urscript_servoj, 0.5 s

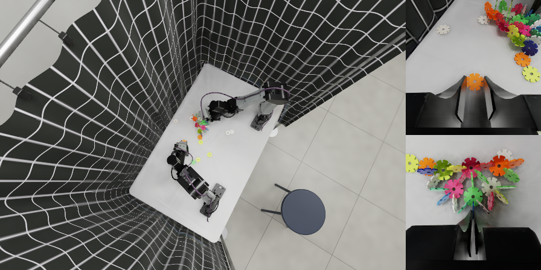R joints 34 87 37 4 -11 -11, 278 -95 28, 45 53 -72, 76 -65 0, 2. L joints -13 112 31 57 51 19, 338 105 18, 39 -88 -26, -92 -40 0, 30. Camera 118 252 1385, 10 -18 -98, -85 -52 1
servoj([0.5871, 1.5262, 0.6427, 0.0661, -0.1963, -0.1996]) # right
rq_move(249) # right
servoj([-0.2211, 1.9586, 0.5378, 0.9906, 0.8874, 0.3397]) # left
rq_move(168) # left

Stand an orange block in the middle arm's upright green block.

servoj([0.3837, 1.2565, 0.5136, -0.1948, -0.4559, -0.5243]) # right
rq_move(255) # right
servoj([-0.2512, 1.7385, 0.6204, 0.6419, 0.8954, 0.2586]) # left
rq_move(255) # left
